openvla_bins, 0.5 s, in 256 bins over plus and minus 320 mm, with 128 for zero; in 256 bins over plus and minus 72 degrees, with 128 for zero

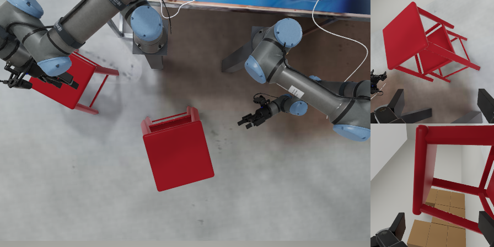R 305 13 1364, -87 47 -15, -26 -17 95, 88. L -416 -132 907, 42 39 82, -86 -11 50, 87. Camera 1218, 7 9 -99

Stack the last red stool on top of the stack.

142 115 130 122 118 128 255 128 128 128 128 128 128 254
